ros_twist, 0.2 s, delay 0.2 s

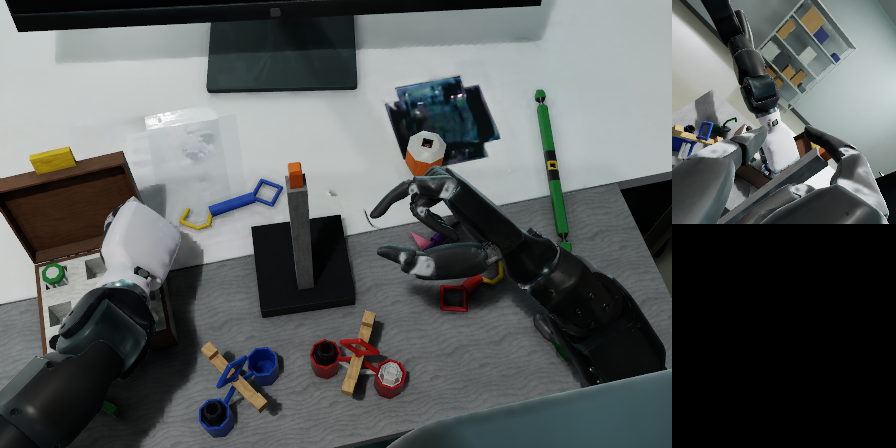R 405 -25 277, -6 100 -1, 70 5 71, 29, tips 3 88 173, 5 141 185, -7 91 119, -27 92 121, -46 95 119. L 547 244 56, 33 38 -86, 75 -66 -1, 25, tips 14 103 164, 16 153 170, 22 103 108, 41 105 108, 58 110 104. Camera 107 80 868, 47 -10 -88, -20 -98 0

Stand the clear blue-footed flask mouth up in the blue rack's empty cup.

right_twist: {linear: {x: -0.010, y: 0.014, z: 0.003}, angular: {x: 0.00, y: 0.00, z: 0.00}}
right_gripper: {position: 0.034}
right_thumb: {thumb_x: 0.000, thumb_y: 0.000, thumb_z: 0.000}
right_index: {index_x: 0.000, index_y: 0.000, index_z: 0.000}
right_middle: {middle_x: 0.000, middle_y: 0.000, middle_z: 0.000}
right_ring: {ring_x: 0.000, ring_y: 0.000, ring_z: 0.000}
right_little: {little_x: 0.000, little_y: 0.000, little_z: 0.000}
left_twist: {linear: {x: 0.002, y: 0.002, z: 0.047}, angular: {x: 0.00, y: 0.00, z: 0.00}}
left_gripper: {position: 0.014}
left_thumb: {thumb_x: 0.000, thumb_y: 0.000, thumb_z: 0.000}
left_index: {index_x: 0.000, index_y: 0.000, index_z: 0.000}
left_middle: {middle_x: 0.000, middle_y: 0.000, middle_z: 0.000}
left_ring: {ring_x: 0.000, ring_y: 0.000, ring_z: 0.000}
left_little: {little_x: 0.000, little_y: 0.000, little_z: 0.000}
